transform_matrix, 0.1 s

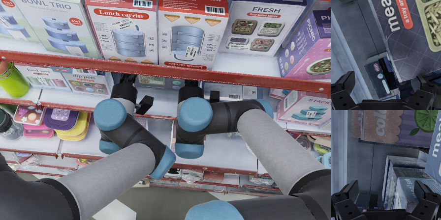R 568 -11 503, 100 4 -9, -8 -12 -99, 77. L 558 175 498, 100 -2 -3, -2 35 -94, 77. Camera 78 31 1291, 38 3 -93, 11 -99 2
right matrix: 0.052 -0.082 0.995 0.568 -0.992 -0.116 0.043 -0.011 0.112 -0.990 -0.088 0.503; gripper: 0.077
left matrix: -0.027 -0.021 0.999 0.558 -0.937 0.348 -0.018 0.175 -0.347 -0.937 -0.029 0.498; gripper: 0.077

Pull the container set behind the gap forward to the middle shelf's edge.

right matrix: 0.064 -0.077 0.995 0.552 -0.992 -0.114 0.055 -0.005 0.109 -0.991 -0.083 0.504
left matrix: -0.037 -0.011 0.999 0.543 -0.939 0.342 -0.031 0.170 -0.342 -0.940 -0.023 0.501
